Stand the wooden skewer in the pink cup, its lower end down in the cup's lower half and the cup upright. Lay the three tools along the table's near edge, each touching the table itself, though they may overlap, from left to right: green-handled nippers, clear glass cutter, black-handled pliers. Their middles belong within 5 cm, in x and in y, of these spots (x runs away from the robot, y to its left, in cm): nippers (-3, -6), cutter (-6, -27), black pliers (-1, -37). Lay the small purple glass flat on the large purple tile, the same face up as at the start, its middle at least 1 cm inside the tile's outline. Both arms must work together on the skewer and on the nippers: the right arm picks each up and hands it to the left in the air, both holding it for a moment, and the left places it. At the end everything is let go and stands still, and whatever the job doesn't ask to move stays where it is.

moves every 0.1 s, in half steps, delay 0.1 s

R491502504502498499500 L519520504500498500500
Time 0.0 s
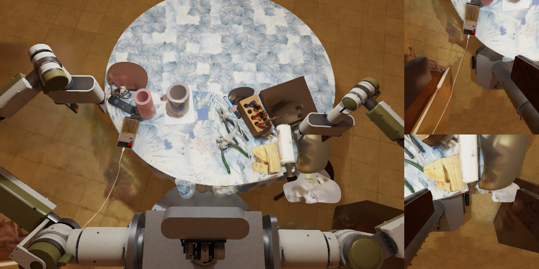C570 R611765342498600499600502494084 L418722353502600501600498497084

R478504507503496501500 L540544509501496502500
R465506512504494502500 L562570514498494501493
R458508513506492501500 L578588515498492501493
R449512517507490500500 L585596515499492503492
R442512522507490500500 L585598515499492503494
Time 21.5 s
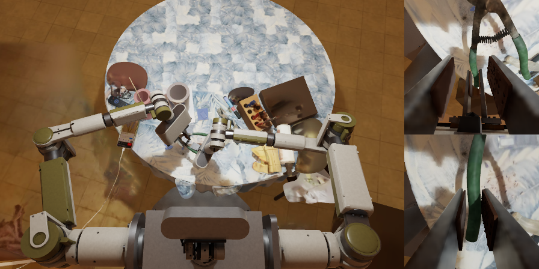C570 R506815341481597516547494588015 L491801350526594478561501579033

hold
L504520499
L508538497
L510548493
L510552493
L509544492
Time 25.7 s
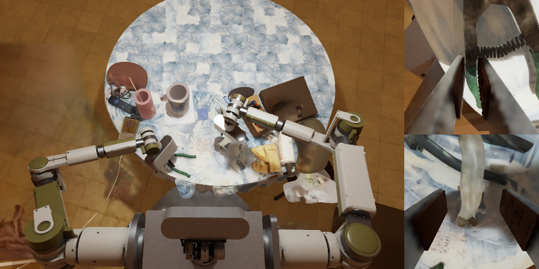C570 R540826364508599510577500436054 L473837332522596480561503579017

R498542497 L501474502501500502510
R498536497 L499446506
R499532498 L492414532508500509508
R499532498 L485394553514500517508
R501518497499500498460 L486388572520500523513
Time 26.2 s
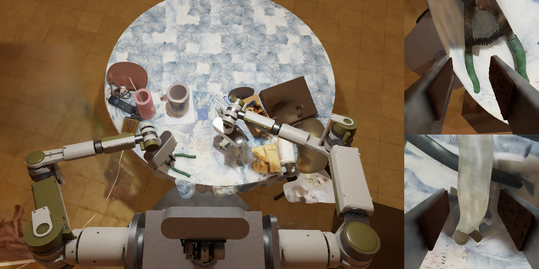C570 R539835364508599510576500434051 L472824336517597483560503580037

R501506497499500498460 L484390580524500525511
R500500500500500500467 L485388585525500527514
R500500500500500500467 L485388585523500528511
R500500500500500500467 L485388585523500528514
L485388585525500527511
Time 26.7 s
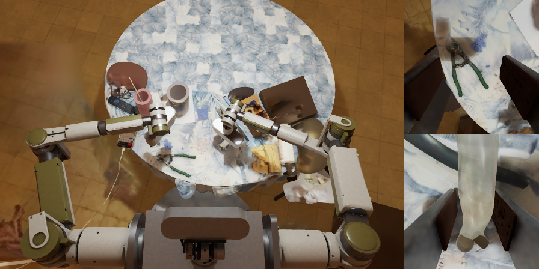C570 R539837364508599509575500434034 L466795357492600503560502580064

L487394581524500525513
L488400575521500524510
L492424556515500519507
L495446539511500512500
L498474518506500506500
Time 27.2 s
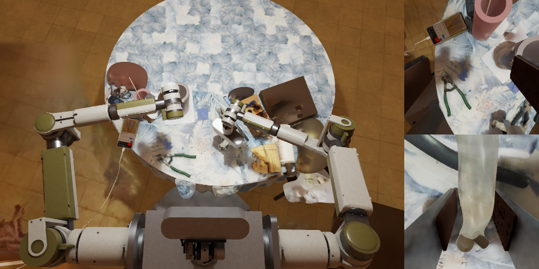C570 R539837364508599509575500434034 L462771375471594521559500581083

L501494504
hold
hold
R498478497
R497456495
R483452468498490504490
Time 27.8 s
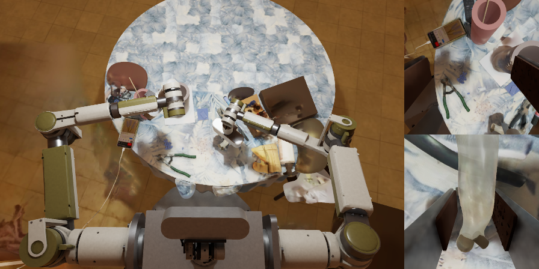C570 R539834363508599509576500435034 L462768376470593522559500581084

R472458437495482503490
R462478415493476504490
R457496406492474506490
R458504401492474506490
R455504400492474506490
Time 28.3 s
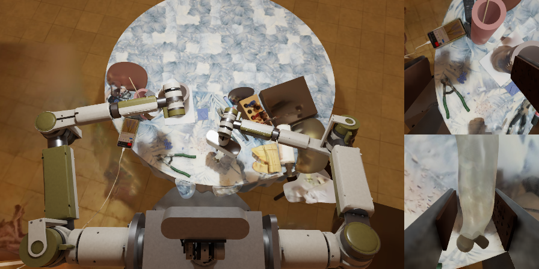C570 R530828345503600505586500449034 L462768376470593522559500581084

R463518416493480504490
R471532435495484503490
R484540462496490501490
R493542486
R498530497
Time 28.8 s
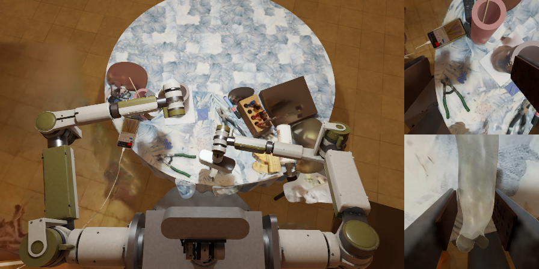C570 R523834328501600500593500463034 L462768376470593522559500581084

R499516496
R501508497
R500506500
R500504500
hold
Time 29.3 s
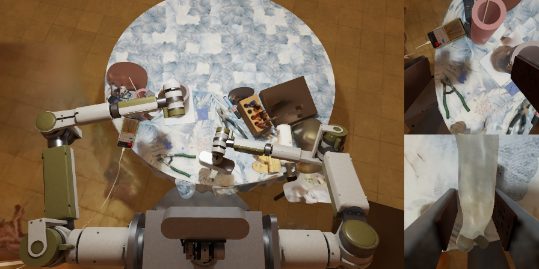C570 R523838328501600500593499463034 L462768376470593522559500581084

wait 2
R500500500500500500515
R500500500500500500515
R501474502500498500510
R502448503
R514436539501484502505
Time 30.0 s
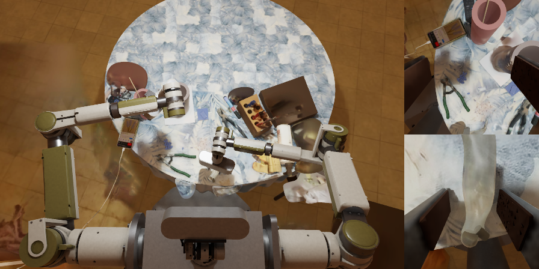C570 R523835328501600500593499464049 L462768376470593522559500581084

R522434569501468502505
R536456596502460499509
R542478609502452499508
R544486613500450500510
R544486613500450500508
